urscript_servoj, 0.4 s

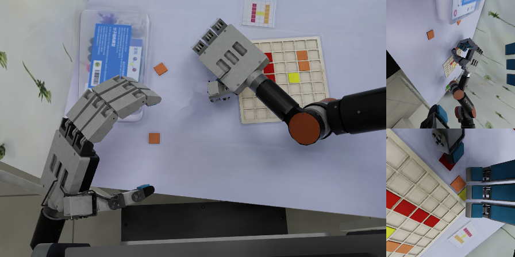R joints -43 93 145 55 -58 -55 -59, 489 -45 11, 17 -24 -96, -98 -13 -14, 17, tips -100 -70 133, -90 -98 127, -65 -115 124, -39 -129 119. L joints -38 -111 -82 111 -131 -68 -63, 241 126 185, 16 -77 -62, 97 0 26, 141, tips -105 37 147, -155 202 129, -125 219 128, -94 233 128. Camera 85 36 907, 28 -1 -96, -4 -100 0
servoj([-0.7547, 1.6302, 2.5259, 0.9524, -1.0078, -0.9630, -1.0381]) # right
rq_move(224) # right
set_thumb([-0.100, -0.070, 0.133]) # right
set_index([-0.090, -0.098, 0.127]) # right
set_middle([-0.065, -0.115, 0.124]) # right
set_ring([-0.039, -0.129, 0.119]) # right
servoj([-0.6592, -1.9454, -1.4378, 1.9454, -2.2797, -1.1813, -1.0925]) # left
rq_move(6) # left
set_thumb([-0.105, 0.037, 0.147]) # left
set_index([-0.155, 0.202, 0.129]) # left
set_middle([-0.125, 0.219, 0.128]) # left
set_ring([-0.094, 0.233, 0.128]) # left

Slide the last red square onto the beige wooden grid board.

servoj([-0.7496, 1.6205, 2.5410, 0.9309, -0.9989, -0.9574, -1.0271]) # right
rq_move(219) # right
set_thumb([-0.100, -0.070, 0.132]) # right
set_index([-0.090, -0.097, 0.126]) # right
set_middle([-0.066, -0.115, 0.124]) # right
set_ring([-0.040, -0.130, 0.120]) # right
set_middle([-0.125, 0.218, 0.128]) # left
set_ring([-0.094, 0.234, 0.127]) # left
